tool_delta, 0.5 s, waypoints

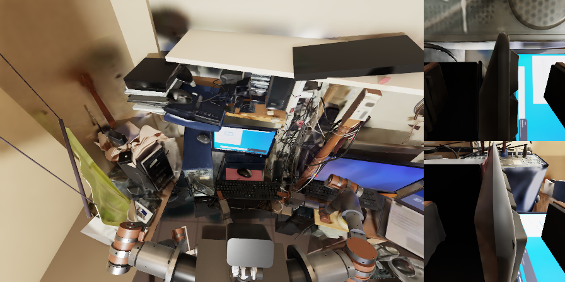R 421 1170 478, -96 0 26, 0 -100 0, 66. L 29 1170 488, -29 0 96, 0 -100 0, 66. Camera 1183, -1 77 64, 100 2 0

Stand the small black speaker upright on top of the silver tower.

R502505447500500500501 L500505446500500500500
